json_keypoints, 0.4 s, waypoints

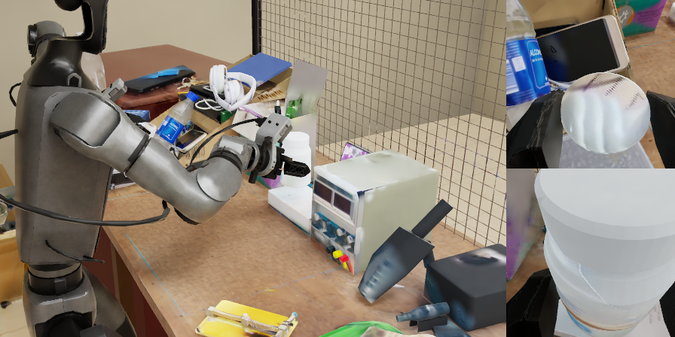R 410 6 106, 87 30 -40, 32 -95 0, 58. L 194 319 120, 91 -23 -34, -24 -97 1, 51. Camera -120 -972 555, 38 84 -38, 91 -41 0
{"right": {"points": [305.6, -29.4, 154.0, 397.3, 43.1, 106.5, 422.5, -30.6, 106.5]}, "left": {"points": [84.6, 346.1, 160.5, 185.9, 284.3, 120.7, 202.7, 353.2, 119.8]}}

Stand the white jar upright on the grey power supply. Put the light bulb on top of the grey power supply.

{"right": {"points": [306.8, -31.6, 164.9, 400.6, 36.1, 118.2, 422.2, -28.6, 117.7]}, "left": {"points": [84.8, 344.1, 161.9, 187.1, 287.8, 121.5, 201.4, 345.5, 120.8]}}
